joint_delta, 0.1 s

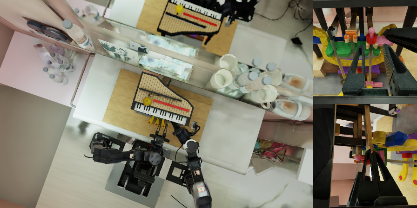R joints 32 92 -66 -15 20 70, 338 -39 263, 58 79 -21, 11 -33 -94, 0. L joints -71 109 -77 -28 74 -4, 296 -9 264, 99 5 -9, 5 -100 0, 24. Camera 329 46 1296, 6 2 -100, 36 -93 0

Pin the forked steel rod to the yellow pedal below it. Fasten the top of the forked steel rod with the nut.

R499504507517496500500 L498495505502498495499
